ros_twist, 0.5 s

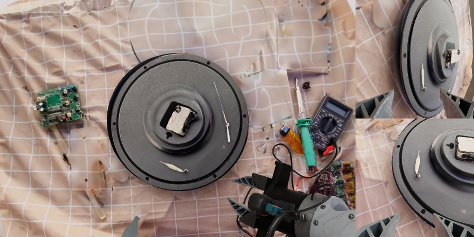R 242 -101 150, 20 57 -80, 95 -31 1, 29. L 171 81 109, 79 -27 -55, 52 -19 83, 42. Camera 302 -5 741, 13 1 -99, 0 -100 -1

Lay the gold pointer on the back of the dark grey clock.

finished: true
